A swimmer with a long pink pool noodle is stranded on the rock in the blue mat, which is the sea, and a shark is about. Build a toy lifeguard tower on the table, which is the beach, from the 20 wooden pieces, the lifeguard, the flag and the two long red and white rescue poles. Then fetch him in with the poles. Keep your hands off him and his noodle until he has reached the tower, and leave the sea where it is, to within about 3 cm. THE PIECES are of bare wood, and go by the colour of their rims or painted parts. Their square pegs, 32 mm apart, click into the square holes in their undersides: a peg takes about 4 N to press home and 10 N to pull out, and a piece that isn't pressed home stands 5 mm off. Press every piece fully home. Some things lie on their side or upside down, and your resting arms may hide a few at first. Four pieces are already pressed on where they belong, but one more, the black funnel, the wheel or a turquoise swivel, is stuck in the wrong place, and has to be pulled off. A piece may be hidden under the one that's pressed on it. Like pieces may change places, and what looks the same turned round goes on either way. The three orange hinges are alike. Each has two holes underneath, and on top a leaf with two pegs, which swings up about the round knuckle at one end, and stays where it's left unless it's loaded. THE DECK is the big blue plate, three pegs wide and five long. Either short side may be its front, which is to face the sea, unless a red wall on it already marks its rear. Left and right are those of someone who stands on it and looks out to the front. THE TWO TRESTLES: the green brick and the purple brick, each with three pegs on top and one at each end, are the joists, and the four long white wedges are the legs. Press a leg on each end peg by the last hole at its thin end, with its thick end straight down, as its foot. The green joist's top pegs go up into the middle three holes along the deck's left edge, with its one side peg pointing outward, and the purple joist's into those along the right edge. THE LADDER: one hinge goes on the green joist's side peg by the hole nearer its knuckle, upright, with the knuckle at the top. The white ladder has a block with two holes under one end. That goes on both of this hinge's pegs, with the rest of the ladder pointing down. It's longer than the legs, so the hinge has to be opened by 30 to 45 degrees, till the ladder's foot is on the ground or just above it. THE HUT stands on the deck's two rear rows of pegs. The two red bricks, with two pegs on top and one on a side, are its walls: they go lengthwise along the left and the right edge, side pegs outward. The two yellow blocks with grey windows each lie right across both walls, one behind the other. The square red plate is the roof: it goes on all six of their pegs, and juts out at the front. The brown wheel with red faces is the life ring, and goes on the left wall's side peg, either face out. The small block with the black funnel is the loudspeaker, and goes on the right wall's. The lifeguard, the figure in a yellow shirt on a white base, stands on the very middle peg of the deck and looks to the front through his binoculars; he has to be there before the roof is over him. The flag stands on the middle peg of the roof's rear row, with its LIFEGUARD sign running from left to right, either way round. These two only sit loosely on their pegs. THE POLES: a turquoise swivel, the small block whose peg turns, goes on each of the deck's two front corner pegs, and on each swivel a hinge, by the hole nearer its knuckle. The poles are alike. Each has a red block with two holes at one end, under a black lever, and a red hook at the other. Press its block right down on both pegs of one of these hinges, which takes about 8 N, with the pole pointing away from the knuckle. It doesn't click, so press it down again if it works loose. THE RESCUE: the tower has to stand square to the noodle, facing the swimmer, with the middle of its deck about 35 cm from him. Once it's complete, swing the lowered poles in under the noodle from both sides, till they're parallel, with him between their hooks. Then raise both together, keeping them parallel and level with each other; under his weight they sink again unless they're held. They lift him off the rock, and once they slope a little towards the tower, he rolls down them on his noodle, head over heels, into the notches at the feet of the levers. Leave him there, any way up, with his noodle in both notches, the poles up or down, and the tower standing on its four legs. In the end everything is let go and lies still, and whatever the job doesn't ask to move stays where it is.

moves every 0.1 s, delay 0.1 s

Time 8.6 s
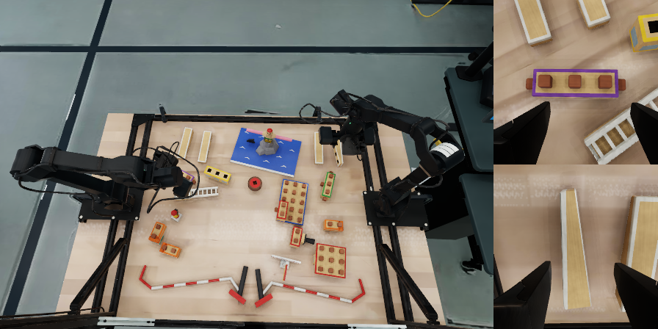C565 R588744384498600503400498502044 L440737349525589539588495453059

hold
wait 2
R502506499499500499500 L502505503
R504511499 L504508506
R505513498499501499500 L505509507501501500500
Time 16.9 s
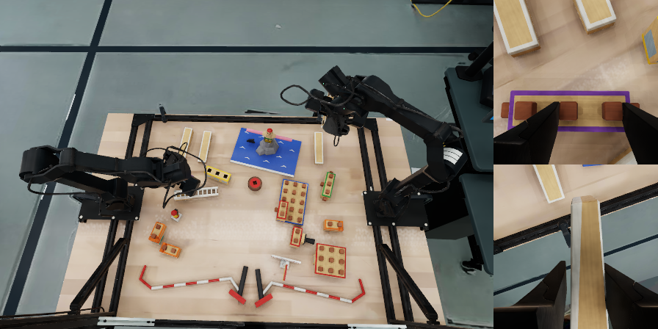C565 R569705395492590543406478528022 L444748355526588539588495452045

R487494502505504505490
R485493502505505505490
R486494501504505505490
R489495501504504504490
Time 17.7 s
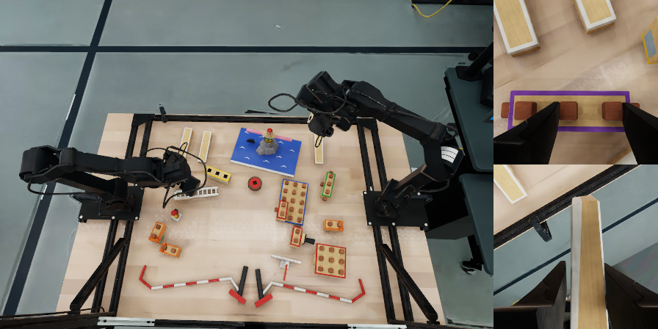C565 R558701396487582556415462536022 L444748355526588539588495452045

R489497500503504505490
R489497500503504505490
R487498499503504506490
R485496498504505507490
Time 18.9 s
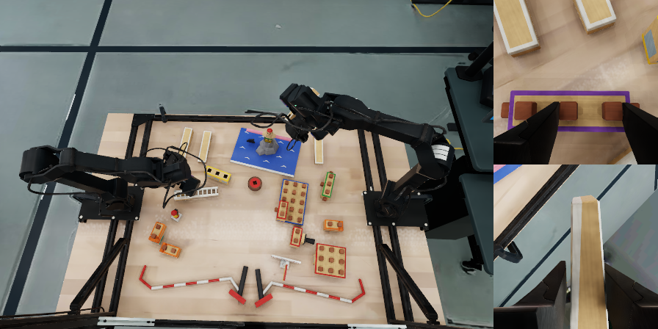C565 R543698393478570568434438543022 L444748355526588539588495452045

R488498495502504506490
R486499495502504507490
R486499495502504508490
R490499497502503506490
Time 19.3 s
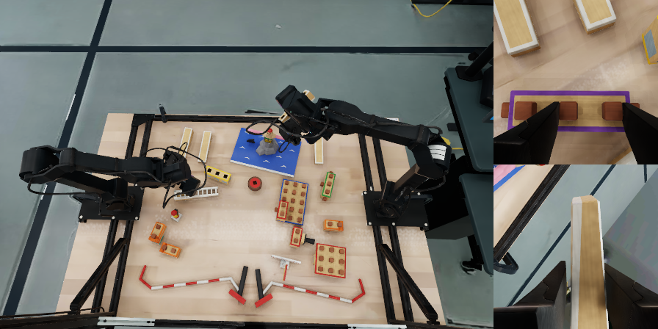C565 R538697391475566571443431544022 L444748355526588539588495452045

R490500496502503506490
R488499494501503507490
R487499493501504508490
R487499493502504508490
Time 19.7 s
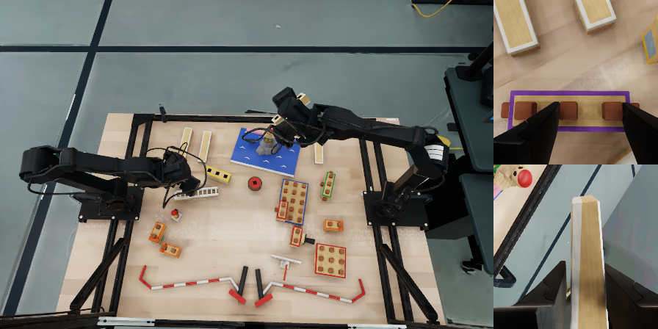C565 R534697389473562573450426545022 L444748355526588539588495452045

R490499496502502506490
R490500495501502506490
R489500493501503507490
R487501492501503508490
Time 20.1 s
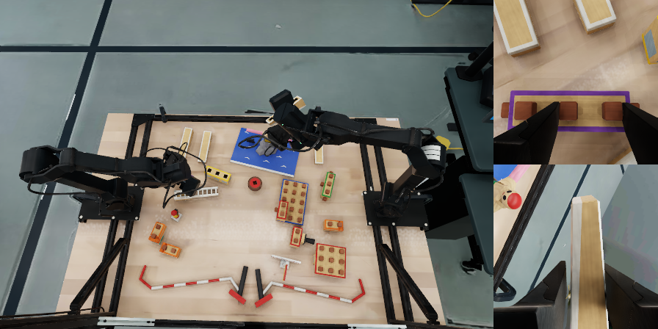C565 R529697387470558576459421545022 L444748355526588539588495452045

R487500492501503509490
R491501495501502506490
R491500494500502506490 L500496500
R490502492500502507490 L500492500
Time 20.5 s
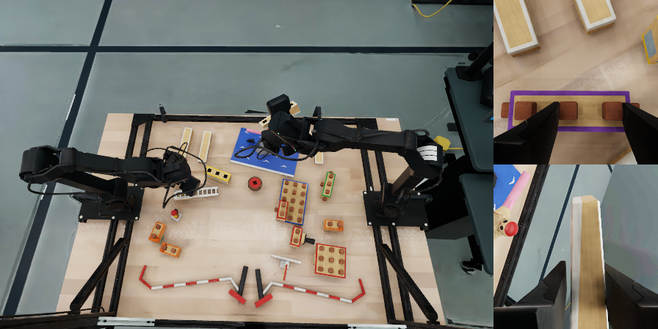C565 R525697384467554578469416545022 L444748355526588539588495452045

R488501491500503509490 L500489500
R488502492501503509490 L500489500
R491501494501502506490 L500492500
R493501494500502505490 L501491500
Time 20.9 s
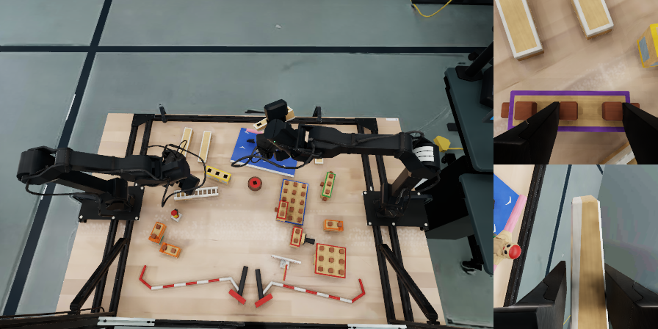C565 R520698381464550579480413545022 L444744355526588539588495452045

R493502493500502506490 L502487501500499499490
R491502492500502507490 L503484501
R491503492500502507490 L503485501500498499490
R491502493500502507490 L503485500
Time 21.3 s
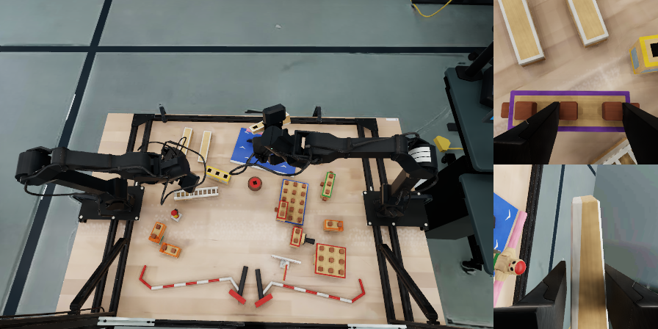C565 R517699378462546580488412546022 L445739355526588539588495453045

R493502494500501505490 L502488500
R494503495500501505490 L506489501500498498490
R494503494500501505490 L508489502500496496490
R494504493499502505490 L509487502499495495490
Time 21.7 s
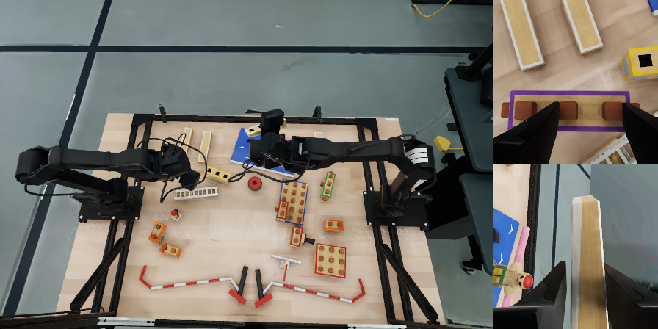C565 R514700375460543581496411546022 L447735356527588540589493455045

R494504493499502506490 L509488502499495496490
R493504493500502506490 L510488502499495496490
R493504493500501506490 L509488502500495497490
R495503494500501505490 L508489502500496497490
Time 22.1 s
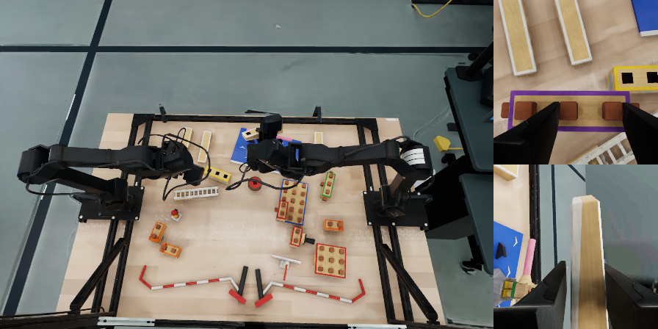C565 R511701372459540582505411546022 L451729356529586541592487462045

R495504494499501505490 L509490502500496496490
R494505492499501506490 L511491502499495496490
R493507492499502507490 L512490502499495495490
R493507491500502507490 L512490502499495495490
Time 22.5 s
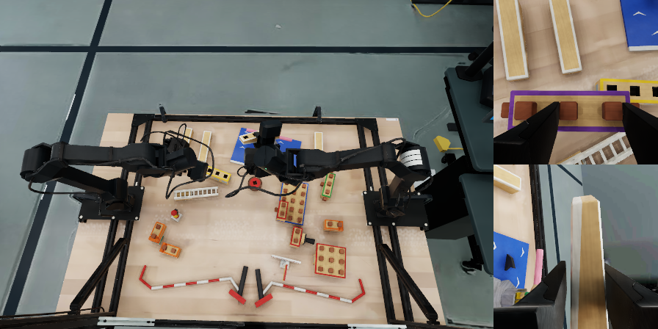C565 R509703369457538582512413547022 L454726357531585542593482468045

R493507492500502506490 L511490502499495495490
R494506493499501505490 L510490502499495496490
R495508492499501506490 L510492501499495496490
R495510492499501506490 L510492502499495496490
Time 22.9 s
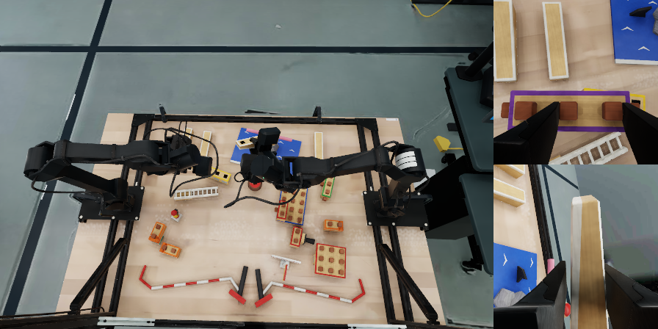C565 R507706366455535582521415547022 L459722358533584543594476475045

R495512492499501506490 L511492502499495496490
R495512491499501506490 L512491502499495495490
R495511491499501507490 L511492502499495495490
R495511491499501506490 L511492501499496495490
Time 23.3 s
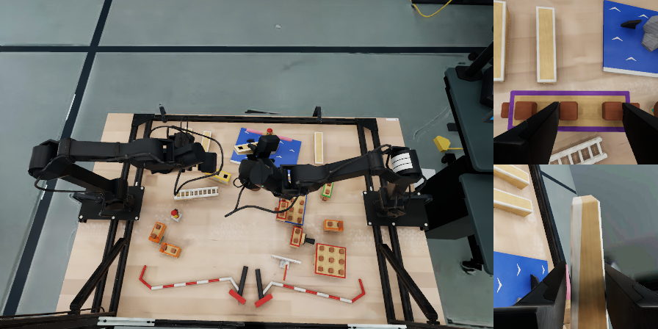C565 R505710363454532583529417548022 L463719358535583544594471481045

R497508495499501503490 L507495501500497497490
R499508496500501503490 L506495501500497498490
R499510496500500504490 L507494501499497498490
R499514495499500504490 L509493502499496497490
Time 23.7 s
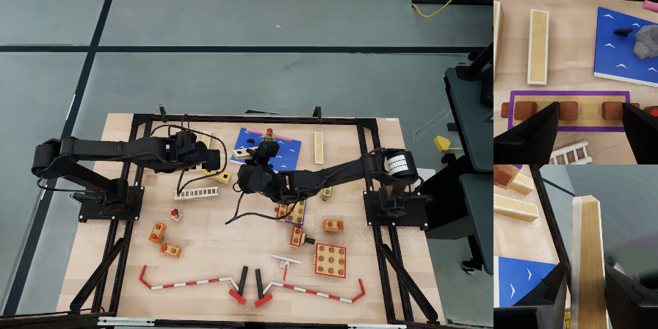C565 R504714360453530583534419548022 L466717359536581546593467486045

R498515494499500504490 L509494502499496496490
R498514494499501505490 L509493502499496496490
R499514494499501504490 L509493501499496496490
R499513495499501504490 L509493501499496496490
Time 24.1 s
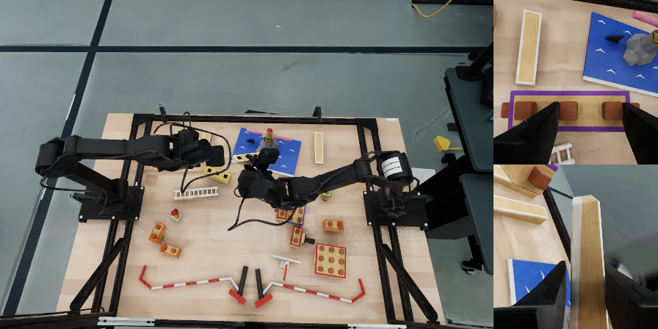C565 R503719358451528583539422549022 L469715359537580546592462491045

R499512496499501504490 L508494501500496497490
R501513496499501504490 L508494501500496497490
R504513496499500504490 L509494501499496497490
R504514495499500504490 L509493501499496497490
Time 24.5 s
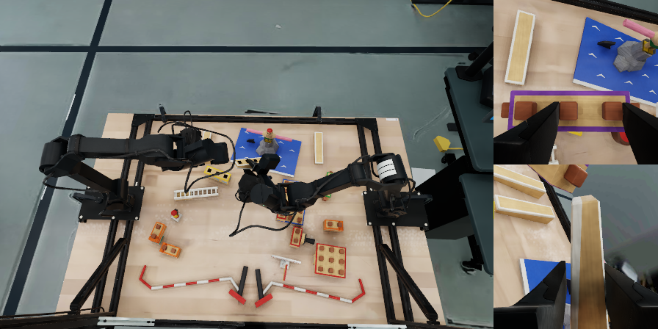C565 R503724356451526583544425550022 L473713359538579548591458496045

R504514496499501505490 L509492501499496497490
R504514495499501505490 L509493502499496496490
R505514496499501505490 L509493502499496496490
R504513495499500505490 L509494501499496497490
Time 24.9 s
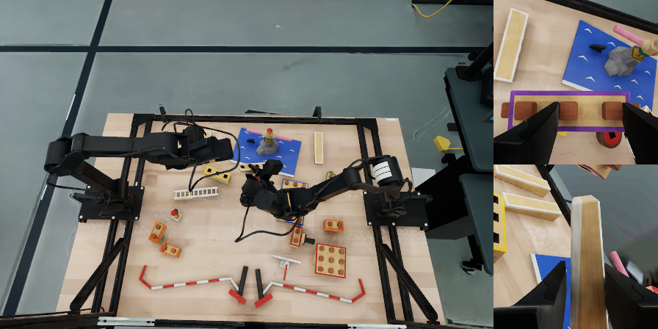C565 R505731354450524583550429550022 L477710360539578549589454502045

R503510497499500504490 L508494501499497497490
R506504500 L509493501499496497490
R508497504500501502490 L511492501499495496490
R510495505 L512491501499495495490
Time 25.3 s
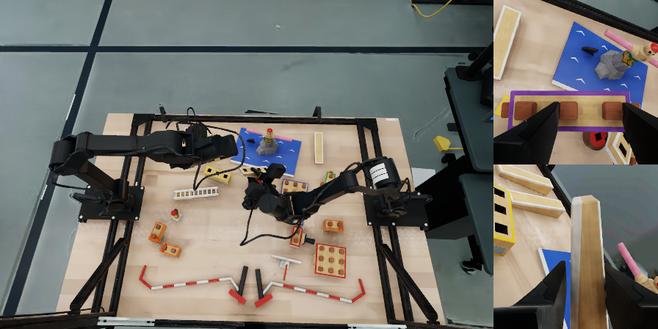C565 R507733354449523583552432551022 L480708360540577550587451507045

R510494505499500502490 L512491501499495495490
R510494505499500502490 L512491501499495496490
R508496504 L510492501499495497490
R504498502 L510492501499495496490
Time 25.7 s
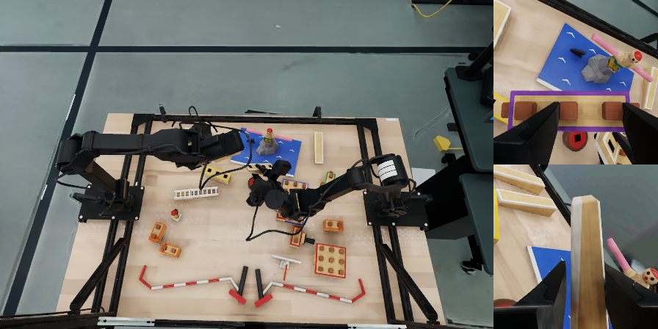C565 R510731356449522583554433551022 L485704360541575552583446514045

L511492501499494495490
L512491501499494495490
L512491502498494495490
L512490501498495495490
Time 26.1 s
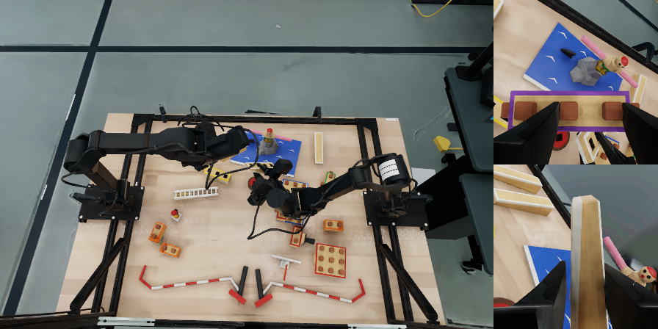C565 R511730356449522583555434551022 L489701361541574554578441521045

L510493500499496497490
L510493501499495497490
L511492500499495496490
L512491500499494495490
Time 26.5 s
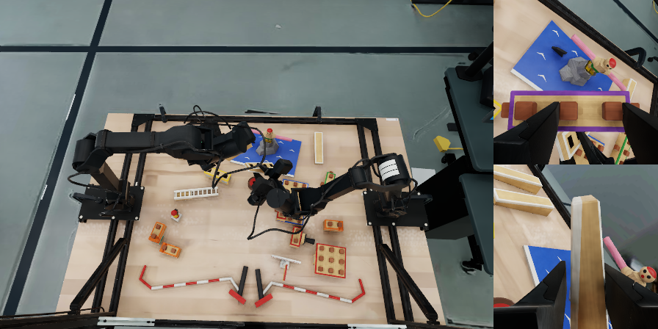C565 R511730356449522583555434551022 L494698361541572555573437528045

L512491500499494494490
L512491500498494494490
L508494501499496497490
L508495500499496497490
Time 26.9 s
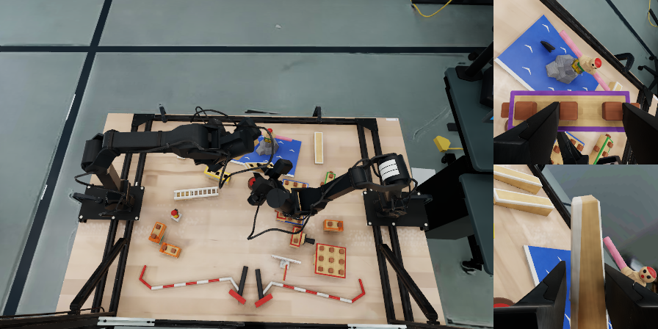C565 R511730356449522583555434551022 L498695361542571557566433534045

L511494500499494495490
L513492500498493494490
L513492500498493494490
L510494500499495496490
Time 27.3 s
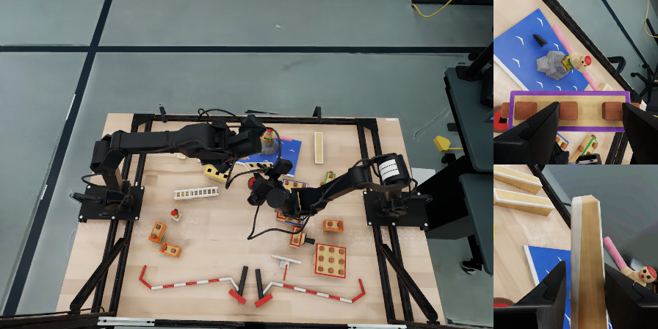C565 R511730356449522583555434551022 L502693361541569559559430540045

L510497500500495495490
L511498499499494494490
L512499499499494494490
L511499500499494495490
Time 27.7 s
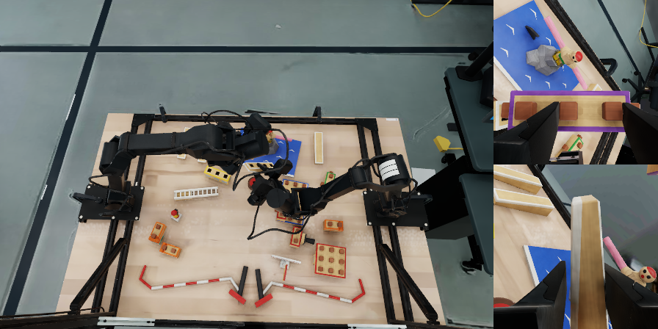C565 R511730356449522583555434551022 L507692360541567562551427545045

L509499500500495496490
L506499500500497497490
L503503500
L502505500501499499490
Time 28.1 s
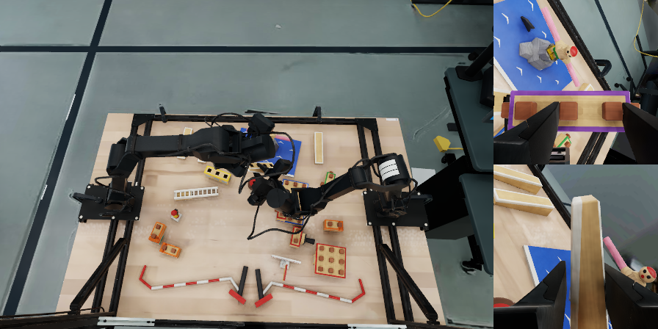C565 R511730356449522583555434551022 L510692360541565564545425548045

L501506500
L501505500
L501505500501499499490
L501504500
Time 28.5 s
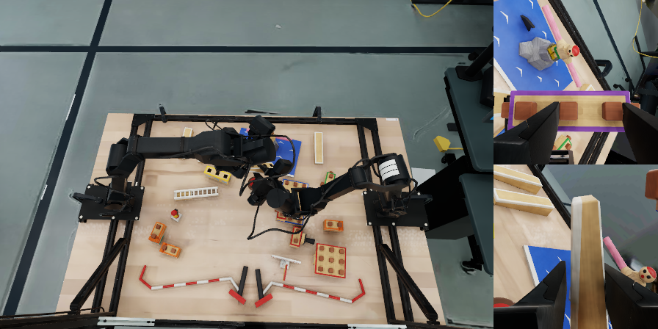C565 R511730356449522583555434551022 L510695360541564565544424548045

L500504500
L500504500
L501504500501499499490
L501504500
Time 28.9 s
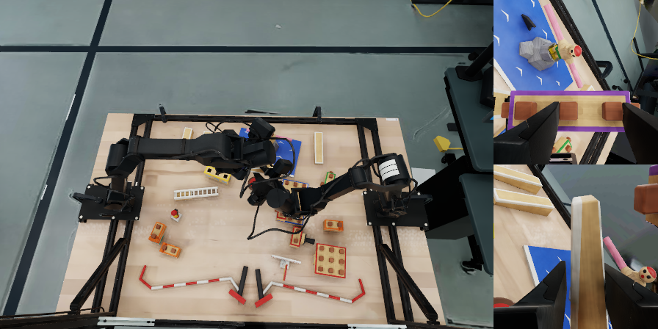C565 R511730356449522583555434551022 L510697360541563566543423547045

L501504500
L500504500
L500504500501499500490
L501504500
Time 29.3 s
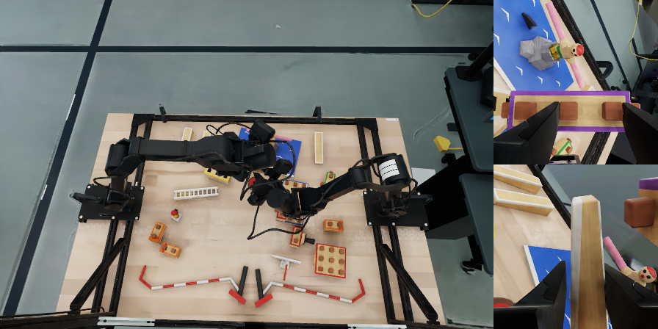C565 R511730356449522583555434551022 L511698360541563567542423547045

L501502501
hold
hold
hold
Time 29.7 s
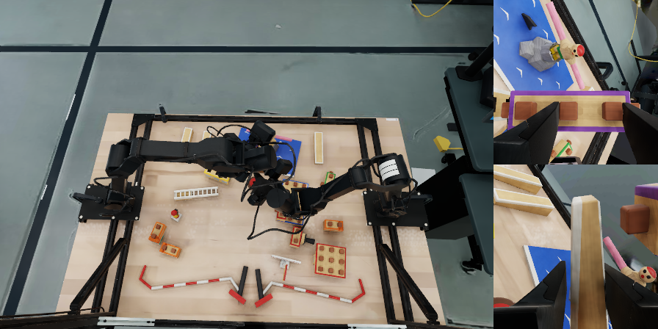C565 R511730356449522583555434551022 L511699360540562567542422547045

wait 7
R501498499500500501490
R501496500
R502496499500499501490
R502496499
R502497500
R502496502
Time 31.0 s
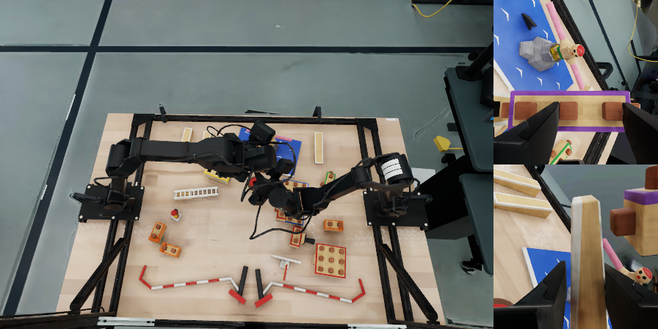C565 R512729356448521583555434552022 L511699360540562567542422547045

R503497503
R502497502
R502497502
R502497502
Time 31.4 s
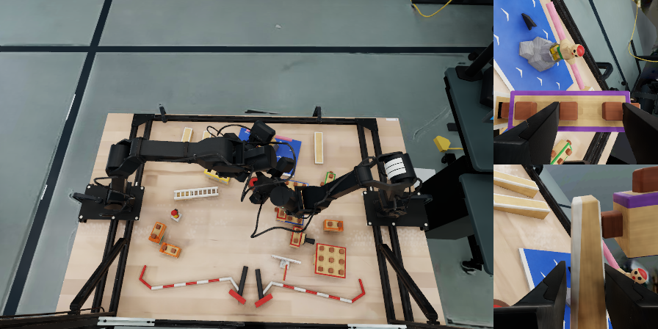C565 R512727356448521583555434552022 L511699360540562567542422547045

R503497502
R503496503
R501497502
R501498501
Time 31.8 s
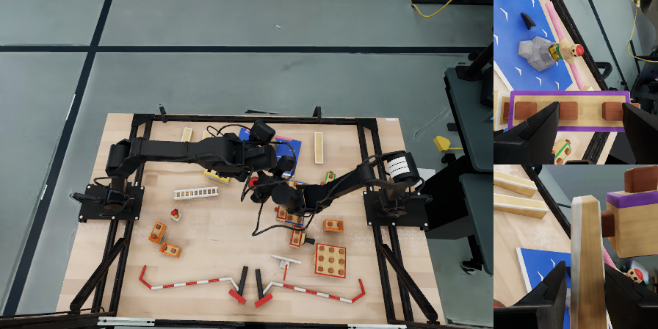C565 R513726357448521582555434552022 L511699360540562567542422547045

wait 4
R501498502
R502496503500501501490
R502496502
R502496502 L499503499
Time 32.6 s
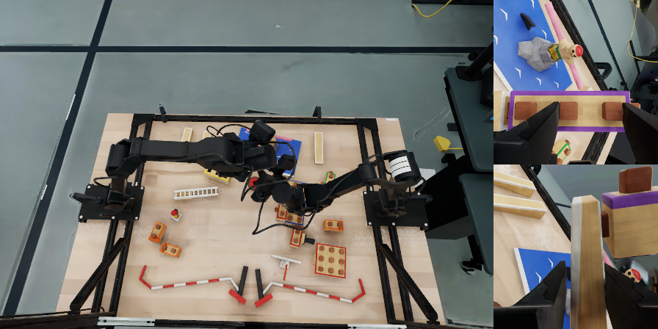C565 R514726358448522582554434552022 L511699360541562567541422547045

R501495503500501502490 L499505498500501501490
R501495503 L499506498
R501495503500501502490 L500505498
R501495503500502502490 L500507498500501502490
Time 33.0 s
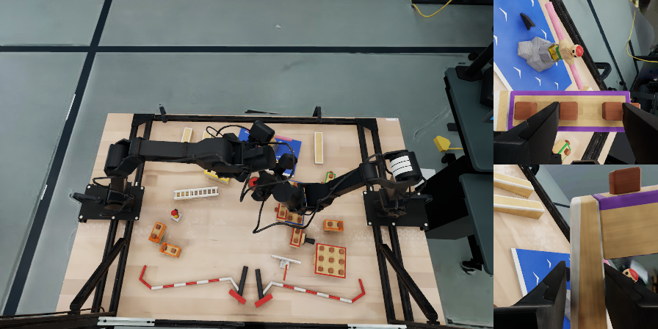C565 R514725358448521583555434552022 L511699360541561568541421546045

R501494503500502503490 L499508497499501503490
R500494502 L499507497499501503490
R500495502 L500505498
R500497501500501501490 L500504499
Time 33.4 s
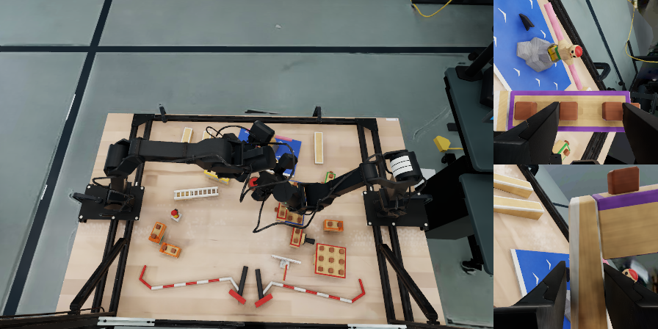C565 R514725358448521583555435552022 L511699360541561568541421546045

R499498500500500500490 L500502500500500500490
R499499499 L501501500
R499500499 L501500500
R499501499500500500490 L501499501500500500490
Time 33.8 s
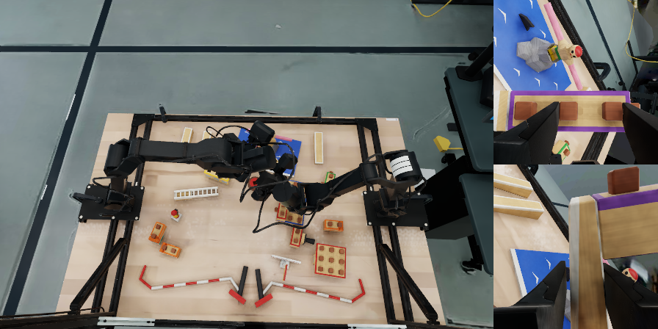C565 R514725358448521583556435551022 L511699360541561568541421546045

R499501498 L500498501500499499490
hold
hold
hold
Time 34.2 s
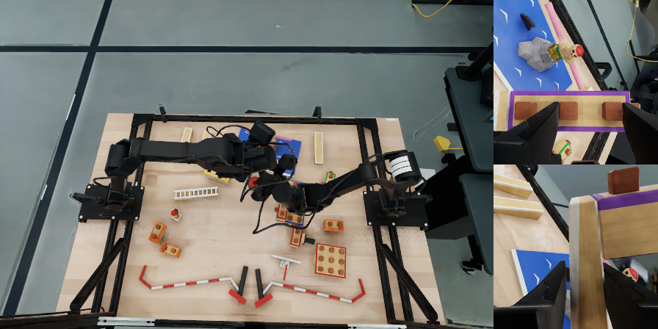C565 R514725358448521583556435551022 L511699359541561568542422546045

hold
R500500500500500500514
R500500500500499500512
R499500500500499500510
hold
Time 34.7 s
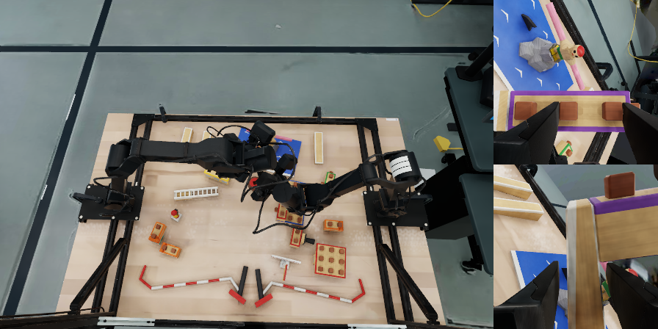C565 R514725358448521583556435551032 L511699360540562568542422546045

hold
hold
R505499493
R509497486
R515495476
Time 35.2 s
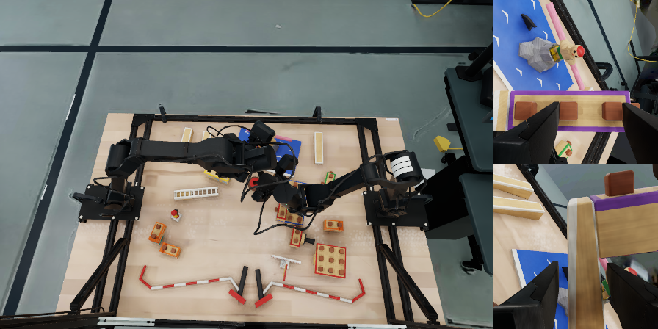C565 R516725355448521583556435552033 L511699360540562568542422546045

R518493471
R514495478
R512495480501497494500
R513494478501494487500
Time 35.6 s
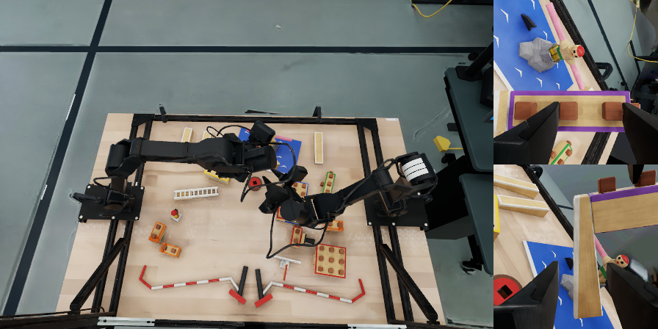C565 R521722346447521582554434552033 L511699360540562568542422546045

R510494480502492484500
R507496489502492483500
R505496495502491483500
R506498497501491482500
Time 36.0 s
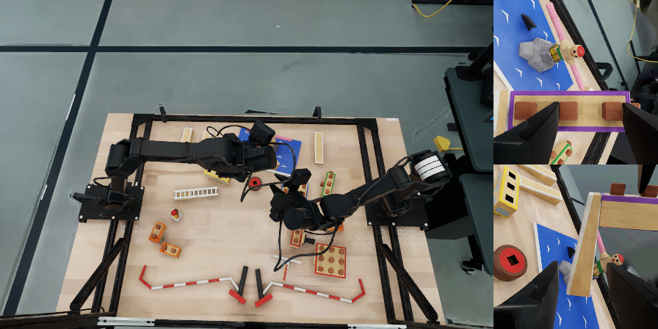C565 R525720341445533577530422555033 L511699360540562568542422546045

R506500500501491482521
R506501503502492482521
R507503506502492482513
R507504507502492482500
